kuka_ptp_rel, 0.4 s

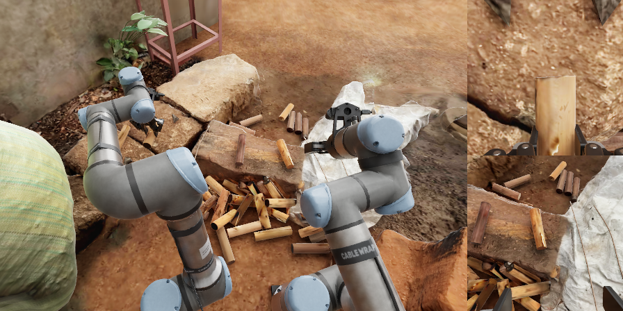R joints -73 -53 -112 -77 81 15, 373 -277 442, 50 -1 -87, 0 -100 1, 88. L joints -67 -112 -85 -72 89 31, 644 334 197, 2 -1 -100, -15 -99 1, 36. Camera -103 31 1100, 57 -4 -82, -3 -100 3

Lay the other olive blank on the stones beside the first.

L: PTP_REL {A1 -0.08, A2 -0.12, A3 -0.09, A4 0.21, A5 0.00, A6 -0.07}
L: GRIP(0.3)
